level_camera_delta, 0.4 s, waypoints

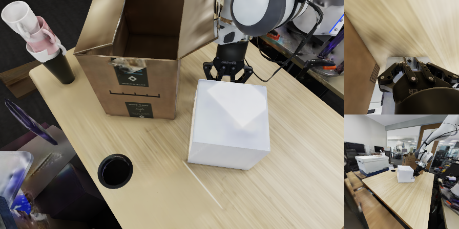R 150 585 371, -4 91 -42, 99 -2 -14, 32. Camera 620, 0 89 45, 100 0 0

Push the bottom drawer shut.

R498500458498500503500
